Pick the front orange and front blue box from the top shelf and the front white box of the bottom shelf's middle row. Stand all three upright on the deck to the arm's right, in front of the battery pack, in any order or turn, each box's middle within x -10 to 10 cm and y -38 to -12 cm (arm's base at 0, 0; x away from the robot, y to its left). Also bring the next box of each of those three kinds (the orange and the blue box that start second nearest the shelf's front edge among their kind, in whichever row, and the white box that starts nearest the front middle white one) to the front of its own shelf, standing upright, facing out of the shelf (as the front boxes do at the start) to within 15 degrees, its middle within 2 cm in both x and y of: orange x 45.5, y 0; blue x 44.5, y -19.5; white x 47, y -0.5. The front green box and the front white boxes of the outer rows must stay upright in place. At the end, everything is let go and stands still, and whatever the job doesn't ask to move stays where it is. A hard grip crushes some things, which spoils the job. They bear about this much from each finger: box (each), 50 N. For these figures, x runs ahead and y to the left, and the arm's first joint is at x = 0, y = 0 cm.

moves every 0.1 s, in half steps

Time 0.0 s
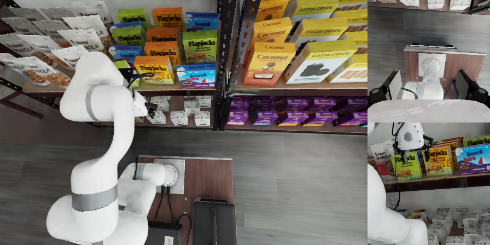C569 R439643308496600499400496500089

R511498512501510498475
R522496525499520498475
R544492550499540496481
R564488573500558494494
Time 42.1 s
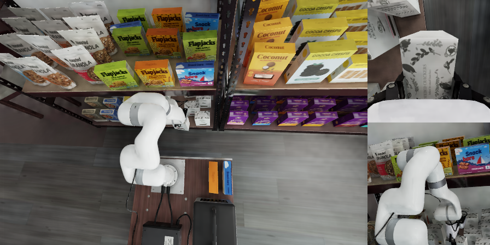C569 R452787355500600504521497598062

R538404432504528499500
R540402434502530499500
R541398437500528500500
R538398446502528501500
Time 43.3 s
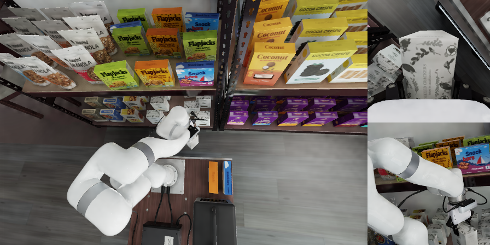C569 R474732313500600500576500565062

R539402436507534496500
R539418424507536496500
R537432413505538495500
R531458399503538497500
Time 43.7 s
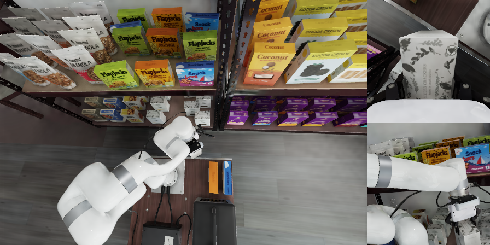C569 R480719297500600501589499546062

R531474390503540497500
R525490384503542497500
R520496385501542496500
R517504397499538496500
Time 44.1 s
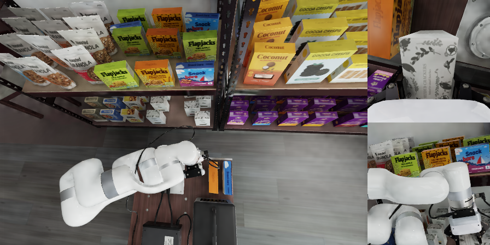C569 R485716273501600501598498519062

R515510404499534496500
R508520429501526498500
R503526453500520500500
R502526471500512500500
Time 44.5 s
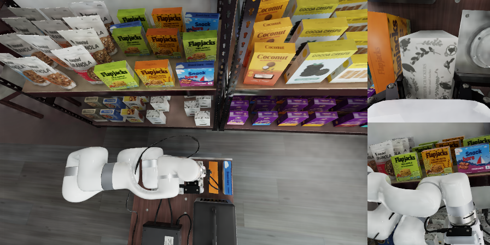C569 R487720257504600500600496498062

R503522482500506500500
R503518490
R501514496500502500500
R501508498
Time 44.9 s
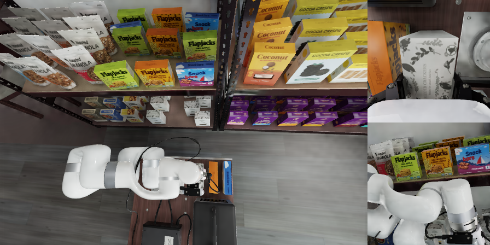C569 R487724255504600500600496496062

hold
hold
hold
hold
R500502500500500500525
